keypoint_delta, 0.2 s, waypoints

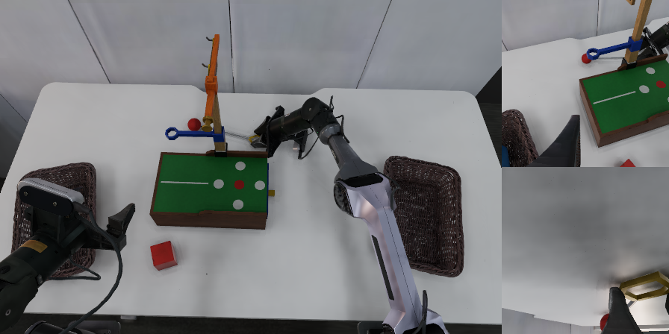R 26 867 570, -65 74 16, -24 -1 -97, 37. L -249 563 238, 27 52 81, 95 0 -31, 91. Camera 884, 1 88 48, 100 -1 0

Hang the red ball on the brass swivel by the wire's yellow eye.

R501456501491501462509501535 L500499500504503498496502501
